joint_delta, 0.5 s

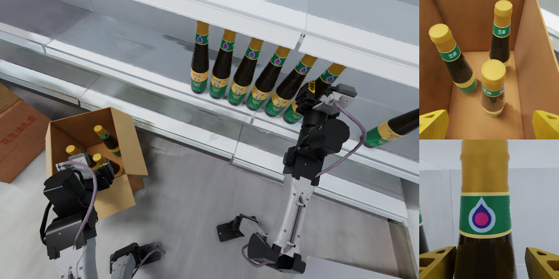R joints -34 73 89 1 -2 0, 330 -445 581, 81 -50 29, -53 -85 0, 54. L joints 10 59 65 -43 0 0, 309 286 302, 79 15 -59, 18 -98 0, 67. Camera 65 -6 905, 43 -20 -88, -23 -97 11

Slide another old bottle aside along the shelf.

R500516524512496503501 L500500500500500500499
